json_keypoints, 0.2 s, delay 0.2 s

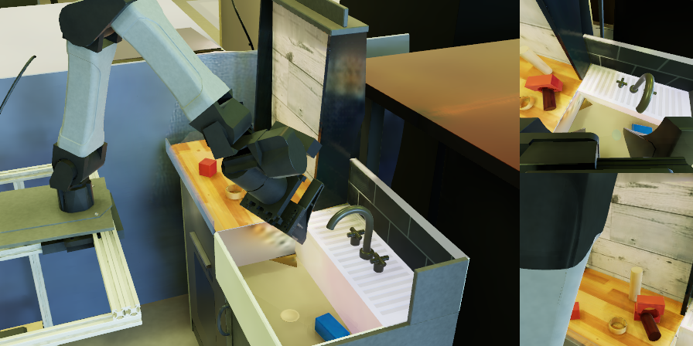R 325 -194 153, 66 24 -71, 34 -94 -1, 74. Camera -40 -1031 761, 31 82 -48, 93 -36 0
{"arm": {"points": [246.4, -223.0, 238.2, 309.4, -149.7, 153.0, 341.4, -237.9, 152.5]}}

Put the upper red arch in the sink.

{"arm": {"points": [254.6, -170.1, 254.1, 313.5, -93.0, 169.4, 351.1, -178.5, 169.3]}}
